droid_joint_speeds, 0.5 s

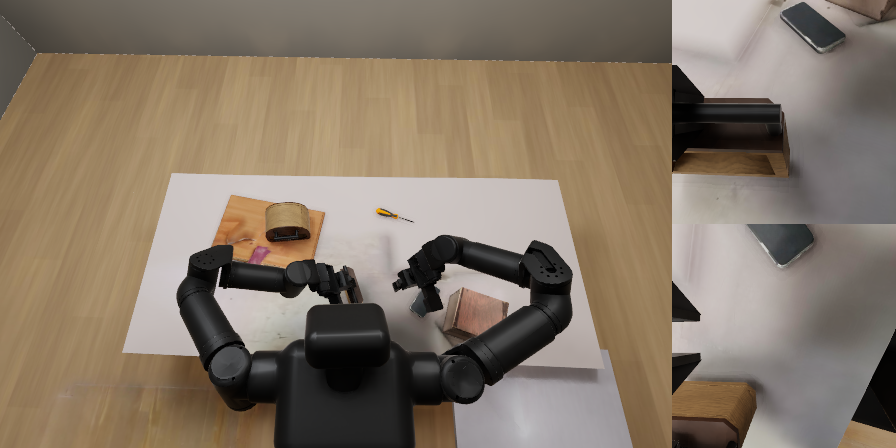R joints 85 -120 -56 -113 46 -42 28, 287 -195 191, -9 29 -95, -29 91 30, 24. L joints 108 141 65 -118 -29 16 -37, 301 -25 153, 13 -47 -87, -26 83 -49, 14. Camera 6 3 1375, 40 2 -92, 1 -100 -2

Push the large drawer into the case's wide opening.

[0.00, 0.00, 0.00, 0.00, 0.00, 0.00, 0.00, 0.76, -0.47, -0.14, 0.17, -0.35, 0.36, -0.05, -0.35, 1.00]
